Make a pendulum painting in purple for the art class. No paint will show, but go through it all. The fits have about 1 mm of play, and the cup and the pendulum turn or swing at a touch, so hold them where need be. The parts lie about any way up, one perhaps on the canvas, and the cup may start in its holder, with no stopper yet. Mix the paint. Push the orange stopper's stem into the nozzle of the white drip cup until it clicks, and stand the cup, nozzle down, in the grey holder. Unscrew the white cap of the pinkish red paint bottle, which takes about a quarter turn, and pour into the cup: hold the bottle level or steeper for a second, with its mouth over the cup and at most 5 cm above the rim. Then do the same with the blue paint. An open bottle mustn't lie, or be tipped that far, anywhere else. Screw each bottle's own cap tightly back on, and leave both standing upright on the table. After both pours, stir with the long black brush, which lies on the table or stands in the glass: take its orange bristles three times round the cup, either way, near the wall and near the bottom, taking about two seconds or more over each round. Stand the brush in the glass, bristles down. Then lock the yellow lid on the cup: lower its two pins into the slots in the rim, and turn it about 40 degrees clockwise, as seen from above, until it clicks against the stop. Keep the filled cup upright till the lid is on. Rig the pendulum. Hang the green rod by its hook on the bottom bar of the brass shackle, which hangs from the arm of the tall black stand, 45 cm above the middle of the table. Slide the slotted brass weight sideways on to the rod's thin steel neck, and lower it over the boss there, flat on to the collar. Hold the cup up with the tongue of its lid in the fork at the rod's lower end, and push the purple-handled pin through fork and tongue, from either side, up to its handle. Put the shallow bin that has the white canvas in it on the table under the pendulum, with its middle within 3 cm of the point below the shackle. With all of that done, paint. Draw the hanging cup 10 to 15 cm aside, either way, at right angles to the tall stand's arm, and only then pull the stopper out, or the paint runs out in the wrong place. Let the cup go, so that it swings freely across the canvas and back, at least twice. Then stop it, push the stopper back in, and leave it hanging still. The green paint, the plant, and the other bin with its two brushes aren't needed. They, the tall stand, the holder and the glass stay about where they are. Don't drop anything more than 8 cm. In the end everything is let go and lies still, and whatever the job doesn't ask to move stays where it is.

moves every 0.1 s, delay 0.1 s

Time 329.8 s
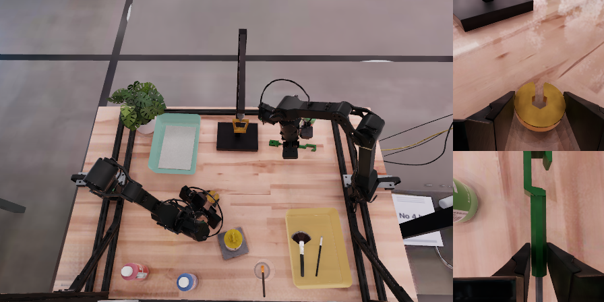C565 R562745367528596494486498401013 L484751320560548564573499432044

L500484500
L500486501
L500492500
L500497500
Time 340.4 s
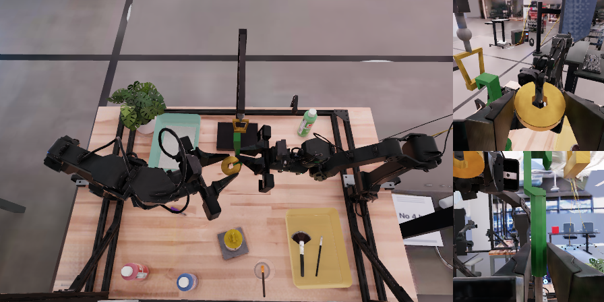C565 R502660324406467506506501600013 L500641305590519540541500409044

R501496501
hold
hold
hold
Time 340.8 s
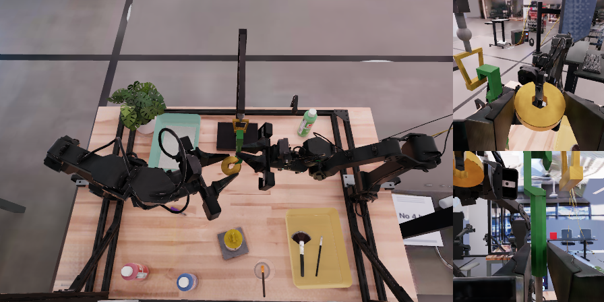C565 R502659324406466506506500600013 L500641305590519540541500409044

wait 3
R500500503500499500490
R501500506
R501501507501499499490
R501500505
R501500503
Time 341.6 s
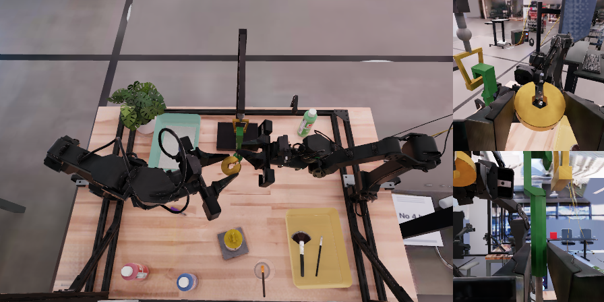C565 R502660326406467504505499600013 L500641305590519540541500409044

R501500503
R501500504
R501500504
R500501503
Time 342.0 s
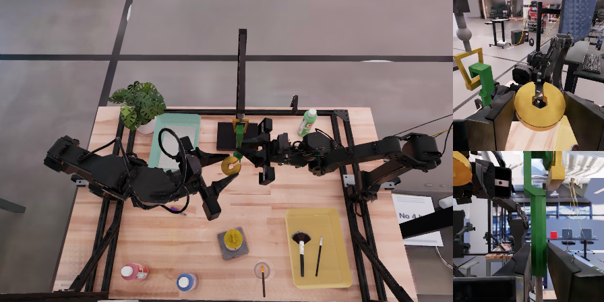C565 R502659328406467505505499600013 L500641305590519540541500409044

R500501504
R501500504
R500501504
R500501503
